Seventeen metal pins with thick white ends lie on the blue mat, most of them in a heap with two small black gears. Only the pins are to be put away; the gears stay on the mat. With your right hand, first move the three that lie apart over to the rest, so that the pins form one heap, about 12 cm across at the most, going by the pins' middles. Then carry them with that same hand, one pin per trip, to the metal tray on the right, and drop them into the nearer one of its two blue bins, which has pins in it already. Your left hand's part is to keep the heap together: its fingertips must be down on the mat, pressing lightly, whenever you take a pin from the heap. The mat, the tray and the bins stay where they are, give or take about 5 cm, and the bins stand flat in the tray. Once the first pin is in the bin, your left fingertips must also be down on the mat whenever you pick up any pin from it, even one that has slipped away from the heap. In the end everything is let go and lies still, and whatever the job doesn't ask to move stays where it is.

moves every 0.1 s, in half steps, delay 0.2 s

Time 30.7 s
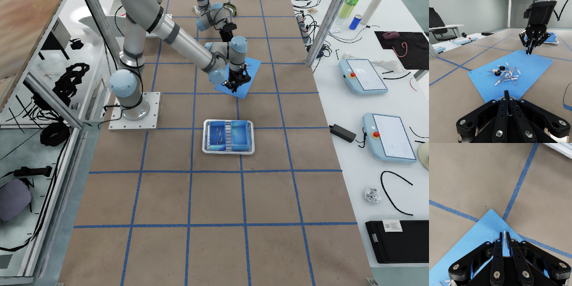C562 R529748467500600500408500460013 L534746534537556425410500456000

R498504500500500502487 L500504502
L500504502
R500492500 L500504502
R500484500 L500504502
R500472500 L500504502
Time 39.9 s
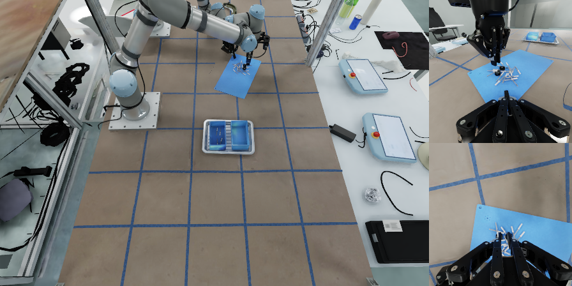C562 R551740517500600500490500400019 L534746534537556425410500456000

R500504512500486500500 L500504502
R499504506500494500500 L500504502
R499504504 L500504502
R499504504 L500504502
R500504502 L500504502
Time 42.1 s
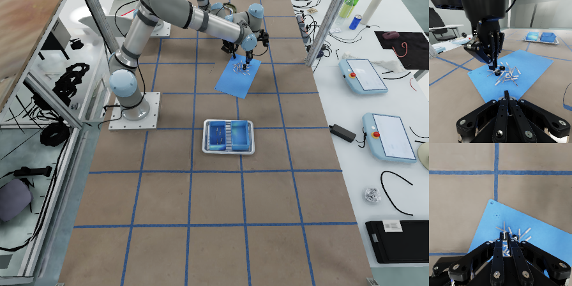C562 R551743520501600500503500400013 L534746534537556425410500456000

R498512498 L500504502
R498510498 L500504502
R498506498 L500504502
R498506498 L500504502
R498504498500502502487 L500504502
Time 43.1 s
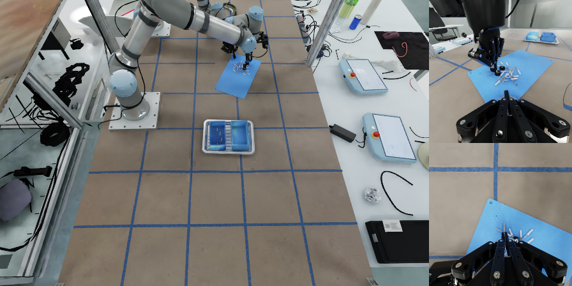C562 R551745520500600500502500400004 L534746534537556425410500456000

L500504502
L500504502
L500504502
L500504502
L500504502
L500504502
L500504502
R500492502 L500504502
R500484502 L500504502
R500472502 L500504502
R500460502 L500504502
R502450502 L500504502
R502448502 L500504502
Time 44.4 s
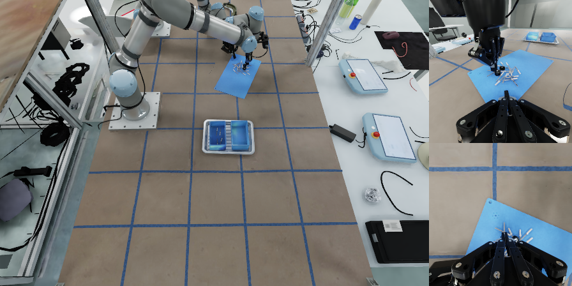C562 R551744520499600499502499400004 L534746534537556425410500456000

R502460502 L500504502
R500470502 L500504502
R500480502 L500504502
R500488502 L500504502
R500490502 L500504502
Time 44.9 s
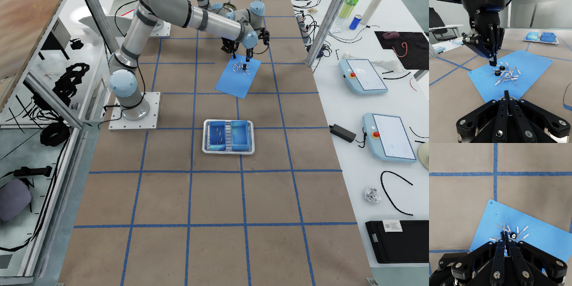C562 R551739520499600499502499400004 L534746534537556425410500456000

R502492502 L500504502
R502494502 L500504502
R502494502 L500504502
R500494502 L500504502
R500494502 L500504502
R500494502 L500504502
R500494502 L500504502
R500494502 L500504502
R500494502 L500504502
L500504502
L500504502
L500504502
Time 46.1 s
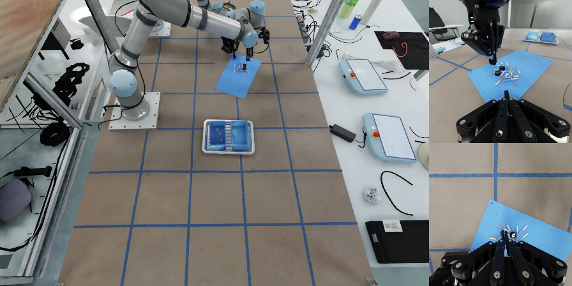C562 R551737520500600500502500400004 L534746534537556425410500456000

L500504502
L500504502
L500504502
R504500480500504500496 L500504502
R510494433500514500496 L500504502
R517486361500530500496 L500504502
R521476274500550500496 L500504502
R516478300500546500496 L500504502
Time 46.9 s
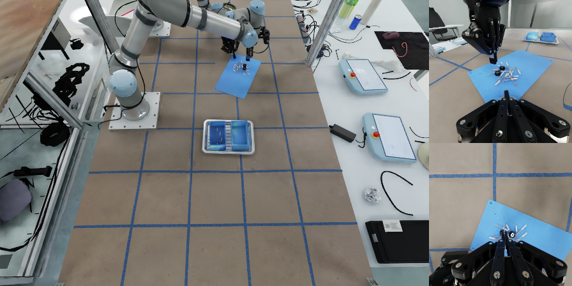C562 R552737516500600499499499400004 L534746534537556425410500456000

R505472241500560500496 L500504502
R480470189500576500496 L500504502
R477476239500564500496 L500504502
R447474193500578500496 L500504502
R452482274500558500496 L500504502
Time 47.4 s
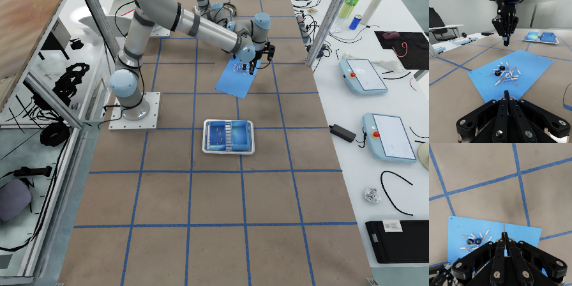C562 R553733478499600499468499405004 L534746534537556425410500456000

R417480231500572498496 L500504502
R431486298500556498496 L500504502
R394486259500572498496 L500504502
R413490319500554500496 L500504502
R376492288500568500496 L500504502
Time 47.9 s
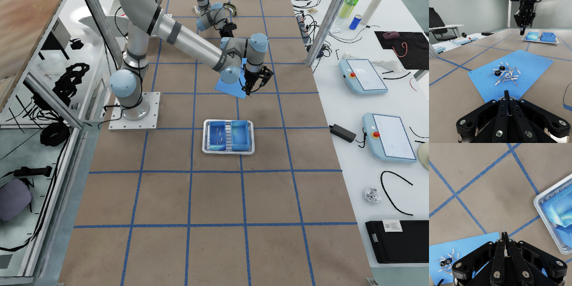C562 R543730441500600500439499421004 L534746534537556425410500456000

R346496278500578500496 L500504502
R370498324500564500496 L500504502
R351500326500570500496 L500504502
R351504349500566500496 L500504502
R356506368500562500496 L500504502
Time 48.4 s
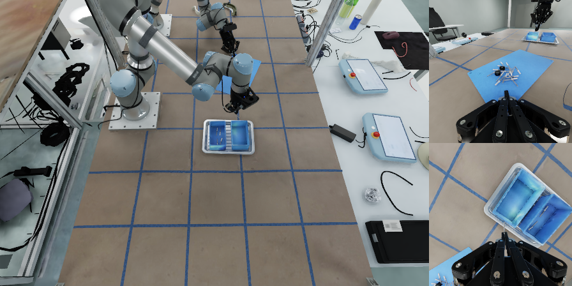C562 R526729413499600500417499444004 L534746534537556425410500456000

R380506399500550498496 L500504502
R419506434500536498496 L500504502
R450504462500522498496 L500504502
R475502479500512500496 L500504502
R488502490 L500504502
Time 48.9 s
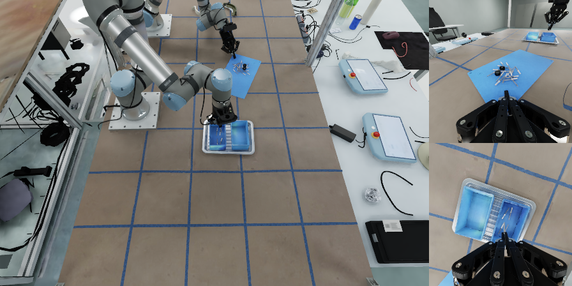C562 R507729394500600500404500471004 L534746534537556425410500456000

R495502495 L500504502
R496502497 L500504502
L500504502
L500504502
L500504502
L500504502
L500504502
L500504502
L500504502
L500504502
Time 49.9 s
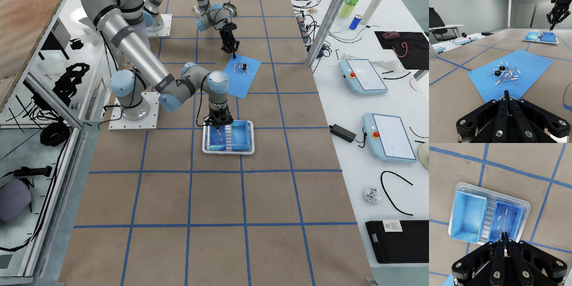C562 R505729393500600500403500474004 L534746534537556425410500456000

R500508500 L500504502
R500518500 L500504502
R500524500 L500504502
R502528500 L500504502
R502530500 L500504502
R502528500 L500504502
R502526500 L500504502
R500522500 L500504502
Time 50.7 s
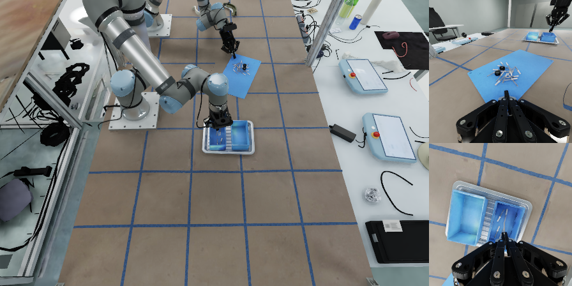C562 R505733393500600500403500474004 L534746534537556425410500456000

R500520500500500500514 L500504502
R500516500500500500514 L500504502
R502500500500500500514 L500504502
R502484500500500500514 L500504502
R502470500 L500504502
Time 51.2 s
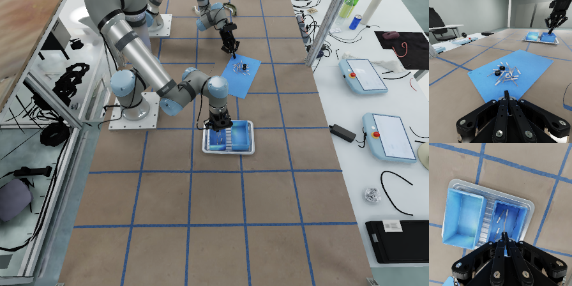C562 R505736393500600500403500474010 L534746534537556425410500456000

R502470500 L500504502
R502476500 L500504502
R502484500 L500504502
R502490500 L500504502
R502494498 L500504502
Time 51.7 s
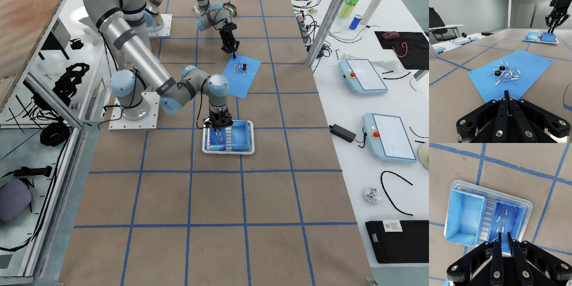C562 R505733393499600500403499474018 L534746534537556425410500456000

L500504502
L500504502
L500504502
L500504502
L500504502
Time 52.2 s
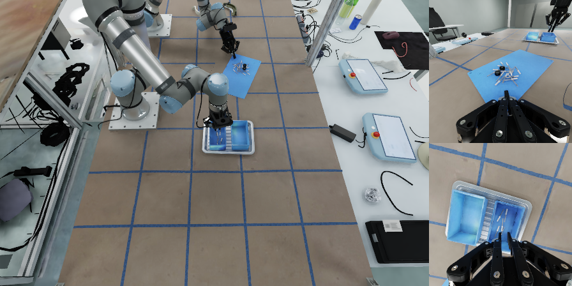C562 R505732393499600500403499474018 L534746534537556425410500456000

L500504502
L500504502
L500504502
R511502508500498500500 L500504502
R541502532500492500500 L500504502
R587500571500484500500 L500504502
R638502623500476500500 L500504502
R679504685500468500500 L500504502
R651506664500472500500 L500504502
R665512717500468500500 L500504502
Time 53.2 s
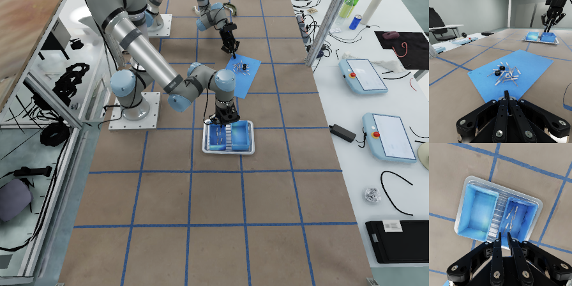C562 R517732402500600500406500467018 L534746534537555425410500456000

R617510670500476500500 L500504502
R630518731502470502500 L500504502
R595514682502478502500 L500504502
R605522749500470502500 L500504502
R576520697500478500500 L500504502
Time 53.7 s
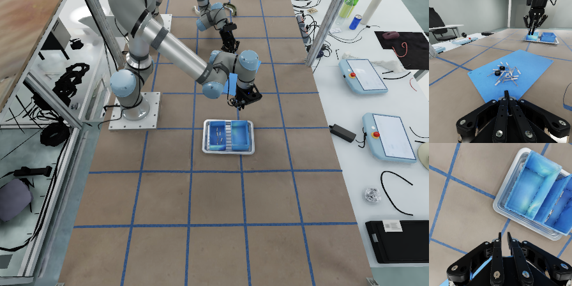C562 R539733431500600500412500453018 L534746534537555425410500456000

R576528760500472500500 L500504502
R552522703500478500500 L500504502
R546530750500474500500 L500504502
R531534774500474500500 L500504502
R520528723500478502500 L500504502
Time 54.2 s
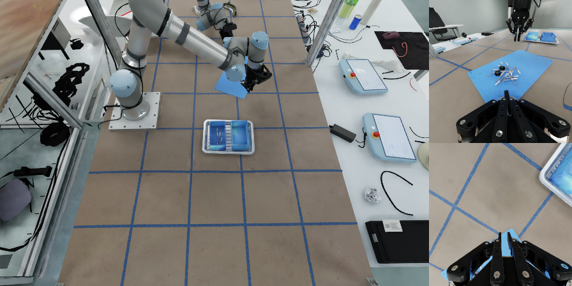C562 R550736462500600500418500443018 L534746534537555425410500456000

R507528717500480502500 L500504502
R500524669500484502500 L500504502
R496518619500490500500 L500504502
R494512574500494500500 L500504502
R495506540 L500504502
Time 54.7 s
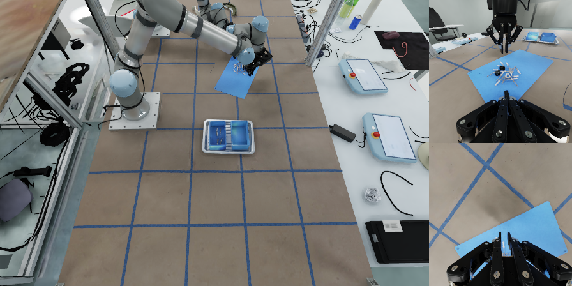C562 R554741497500600500425500434018 L534746534537555425410500456000

R496504520 L500504502
R498502510 L500504502
R499502506 L500504502
L500504502
L500504502
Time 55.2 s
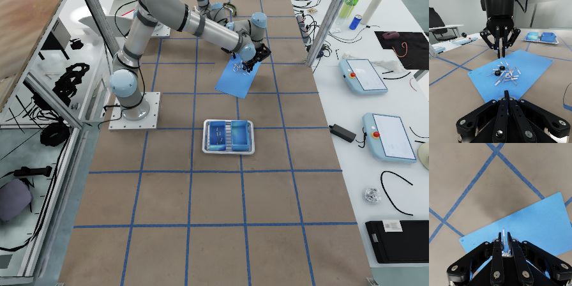C562 R553741502500600500426500433018 L534746534537555425410500456000

L500504502
L500504502
L500504502
L500504502
L500504502
L500504502
R500508498500494500493 L500504502
R500516498500486500493 L500504502
R500528498500486500493 L500504502
R500538498500490500490 L500504502
R500540498500494500500 L500504502
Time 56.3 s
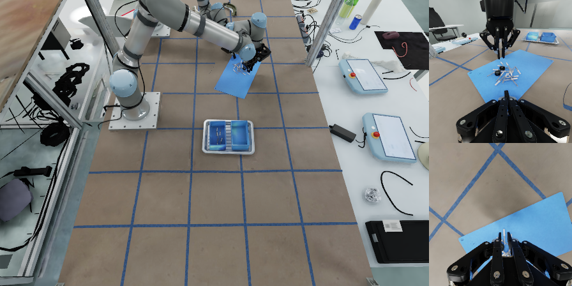C562 R553742502500600500428500431015 L534746534537555425410500456000

R500534498 L500504502
R500526498 L500504502
R500518498 L500504502
R500512498 L500504502
R500508498 L500504502
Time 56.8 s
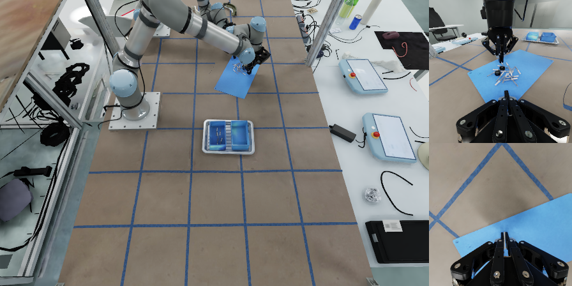C562 R553747502500600500430500429008 L534746534537555425410500456000

R500504498 L500504502
R500504500500500500493 L500504502
R500502500500500500493 L500504502
R500500500500500500493 L500504502
L500504502
